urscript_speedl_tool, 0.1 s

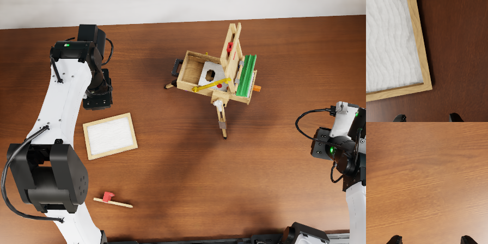R 356 722 244, 11 83 55, 98 0 -19, 34. L -219 754 360, -6 100 7, -12 -8 99, 26. Camera 896, 0 93 37, 100 0 0

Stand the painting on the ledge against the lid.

speedl(in_tool([0.000, 0.000, 0.000, 0.00, 0.00, 0.00]), a=5) # right
rq_move(163) # right
speedl(in_tool([0.026, 0.002, 0.029, 0.08, -0.02, -0.19]), a=5) # left
rq_move(187) # left
